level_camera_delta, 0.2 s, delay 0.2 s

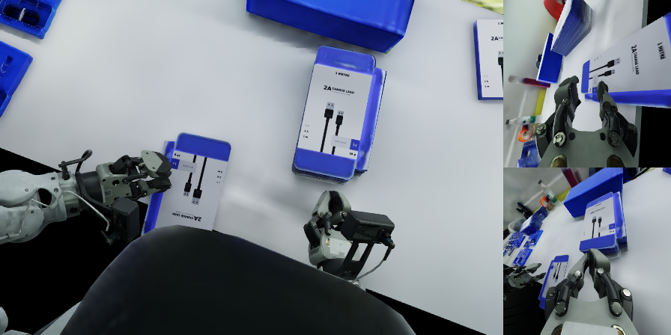R 120 911 93, -6 30 95, 89 45 -9, 0. L -153 990 139, 92 31 25, -8 76 -65, 31. Camera 1037, 0 99 15, 100 0 0

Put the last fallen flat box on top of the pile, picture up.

R500500500 L478504480508499501501
